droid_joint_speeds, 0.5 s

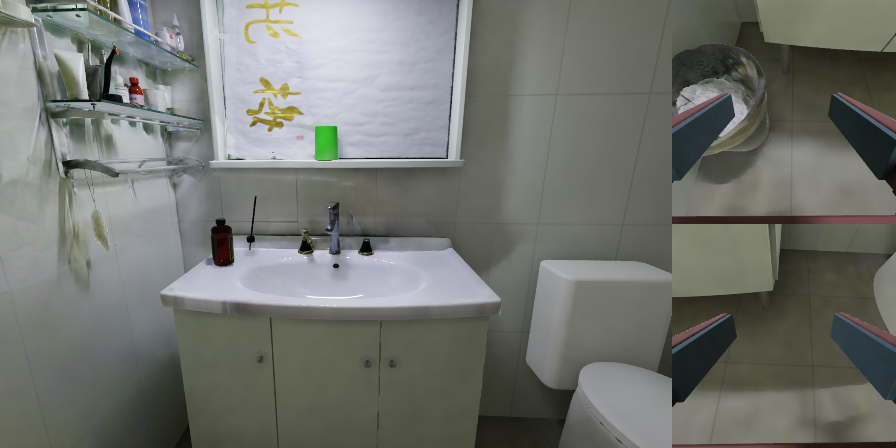R joints 110 -78 -87 -77 14 52 -7, 695 -404 -441, 71 -1 -71, 0 -100 2, 78. L joints -80 -87 102 -103 13 47 -17, 644 410 -456, 74 2 -67, 0 -100 -4, 78. Torso joints 172. Base. Head 0 13. Camera 96 0 384, 97 2 -23, 1 -100 -1

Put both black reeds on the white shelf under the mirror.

[0.00, 0.00, 0.00, 0.00, 0.00, 0.00, 0.00, 0.01, -0.26, -0.22, 0.28, -0.18, 0.26, 0.25, 0.26, 0.00, 0.000, 0.000, 0.000, -0.004, 0.00, 0.00]
